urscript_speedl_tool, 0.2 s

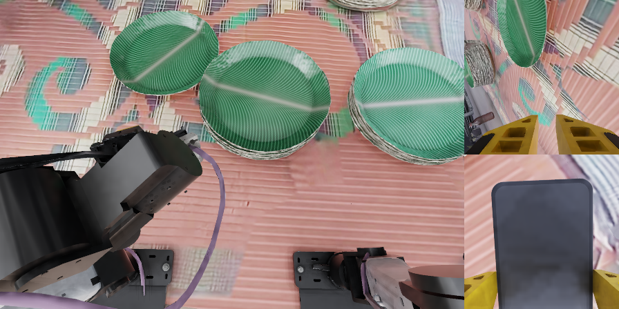R 475 446 5, 25 92 31, 83 -4 -56, 70. L -160 345 149, -21 63 75, 19 78 -60, 13. Camera 557, -2 94 35, 100 2 0

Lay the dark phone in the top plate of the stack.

speedl(in_tool([0.073, -0.219, -0.103, 0.10, 0.02, -0.30]), a=5) # right
rq_move(83) # right
speedl(in_tool([0.000, 0.000, 0.000, 0.00, 0.00, 0.00]), a=5) # left
rq_move(224) # left
